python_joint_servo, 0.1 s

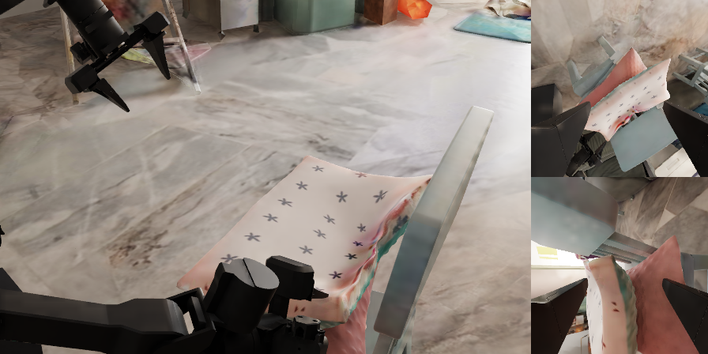R joints -23 37 15 -3 -26 69, 271 -279 146, 92 10 -38, -36 -20 -91, 86. L joints 3 87 107 -86 25 -88, 312 195 314, 39 -40 -83, 91 2 41, 84. Camera -260 -861 791, 54 69 -47, 79 -61 0
right.servo_j([-0.394, 0.649, 0.269, -0.059, -0.455, 1.202])
right.gripper.move(0.086)
left.servo_j([0.051, 1.524, 1.869, -1.500, 0.429, -1.542])
left.gripper.move(0.084)

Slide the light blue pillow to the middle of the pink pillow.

right.servo_j([-0.409, 0.596, 0.303, -0.176, -0.442, 1.187])
left.gripper.move(0.085)
